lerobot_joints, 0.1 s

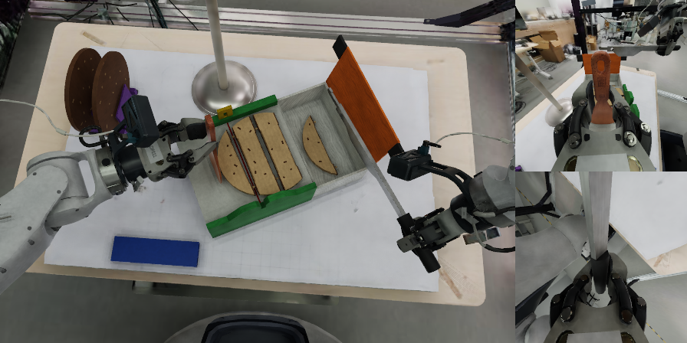R joints 28 -29 -34 -106 42 2 78, 316 -187 205, -28 48 -83, 46 -70 -55, 13. L joints 68 -32 -48 -100 38 -34 10, 458 136 243, 44 -90 -4, -90 -44 0, 25. Camera 192 37 906, 31 2 -95, 8 -100 0
{"right_j1.pos": 27.8, "right_j2.pos": -28.6, "right_j3.pos": -34.3, "right_j4.pos": -105.7, "right_j5.pos": 42.4, "right_j6.pos": 1.5, "right_j7.pos": 77.7, "right_grip.pos": 10, "left_j1.pos": 68.1, "left_j2.pos": -32.2, "left_j3.pos": -48.2, "left_j4.pos": -99.6, "left_j5.pos": 38.0, "left_j6.pos": -34.1, "left_j7.pos": 10.3, "left_grip.pos": 20}

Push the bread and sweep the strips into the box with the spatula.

{"right_j1.pos": 31.9, "right_j2.pos": -24.4, "right_j3.pos": -38.4, "right_j4.pos": -108.3, "right_j5.pos": 41.7, "right_j6.pos": -0.5, "right_j7.pos": 76.6, "right_grip.pos": 0, "left_j1.pos": 68.1, "left_j2.pos": -32.2, "left_j3.pos": -48.2, "left_j4.pos": -99.6, "left_j5.pos": 38.0, "left_j6.pos": -34.1, "left_j7.pos": 10.3, "left_grip.pos": 0}
